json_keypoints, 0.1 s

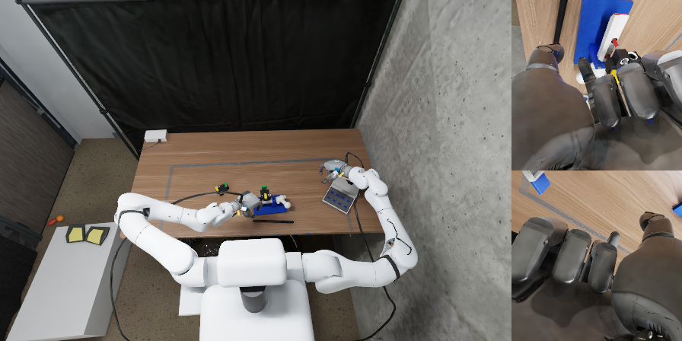R 515 -368 205, -3 16 -99, -100 5 4, 33, tips -63 -141 233, -60 -183 233, -30 -144 134, -9 -147 131, 10 -154 123. L 360 -15 152, 3 -8 -100, 86 -51 6, 22, tips -60 152 222, -59 183 224, -30 153 127, -9 155 123, 10 161 115. Camera -190 -2 1392, 54 -2 -84, -5 -100 -1
{"right": {"points": [518.4, -386.7, 323.7, 540.9, -369.0, 204.2, 488.2, -366.5, 206.3], "thumb": [-63.5, -141.3, 232.7], "index": [-59.6, -183.0, 233.1], "middle": [-29.8, -144.2, 134.0], "ring": [-9.2, -147.1, 130.7], "little": [9.9, -153.6, 122.5]}, "left": {"points": [356.2, -5.6, 271.8, 377.9, -25.3, 153.6, 341.5, -4.0, 150.9], "thumb": [-59.7, 151.6, 222.4], "index": [-58.5, 182.9, 223.7], "middle": [-29.9, 153.2, 127.3], "ring": [-9.0, 154.6, 123.4], "little": [10.3, 160.6, 115.2]}}

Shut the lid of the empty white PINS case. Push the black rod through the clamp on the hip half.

{"right": {"points": [517.7, -416.1, 324.0, 541.9, -402.0, 204.1, 487.4, -397.0, 206.2], "thumb": [-63.4, -141.6, 232.7], "index": [-59.5, -182.9, 233.1]}, "left": {"points": [357.0, -18.4, 257.8, 378.1, -43.4, 140.2, 338.4, -23.8, 137.3], "thumb": [-59.7, 151.8, 222.4], "index": [-58.4, 182.6, 223.6]}}
